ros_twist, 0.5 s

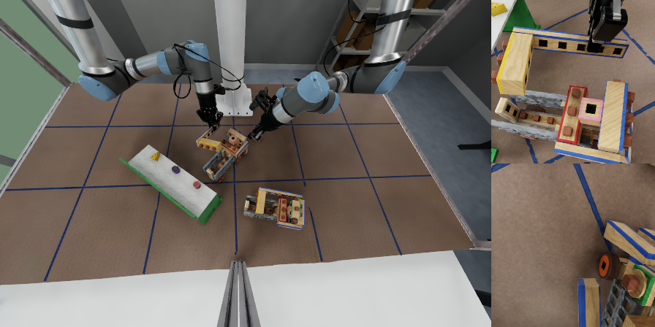R 380 -105 204, 36 5 -93, 40 89 21, 17. L 485 69 277, -10 -49 -86, -88 45 -15, 0. Camera 857 1 809, -41 7 -91, 6 100 5

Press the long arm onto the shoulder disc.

right_twist: {linear: {x: 0.004, y: -0.001, z: -0.014}, angular: {x: -0.02, y: 0.17, z: -0.12}}
right_gripper: {position: 0.000}
left_twist: {linear: {x: -0.004, y: 0.012, z: -0.056}, angular: {x: -0.13, y: -0.09, z: -0.12}}
left_gripper: {position: 0.000}
